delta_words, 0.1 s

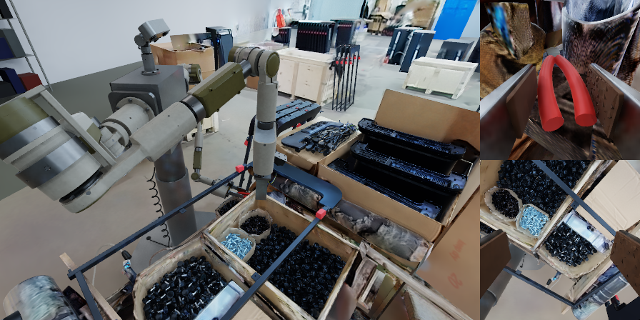R 57 401 475, 0 100 -1, -10 -1 -99, 84. L 13 929 1012, 94 20 -27, -28 -1 -96, 41. Camera 1002, 0 56 83, 100 0 0

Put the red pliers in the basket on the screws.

R right 0 tipaway 0 L left 30 up 31 away 4 cw 3 close 41
